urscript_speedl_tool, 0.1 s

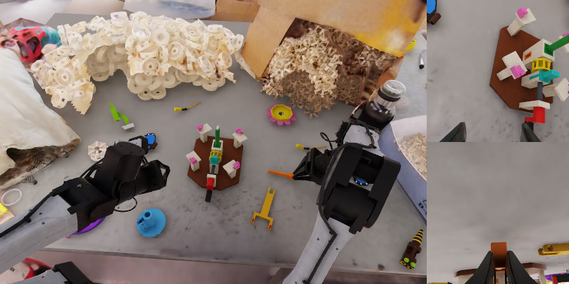R 263 729 423, -55 83 11, -30 -7 -95, 11. L -143 605 362, 33 67 67, 90 -44 0, 42. Camera 761, 0 80 61, 100 0 0

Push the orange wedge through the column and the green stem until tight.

speedl(in_tool([-0.184, -0.054, 0.051, 0.06, -0.11, -0.15]), a=5) # right
rq_move(255) # right
speedl(in_tool([0.000, 0.000, 0.000, 0.00, 0.00, 0.00]), a=5) # left
rq_move(145) # left
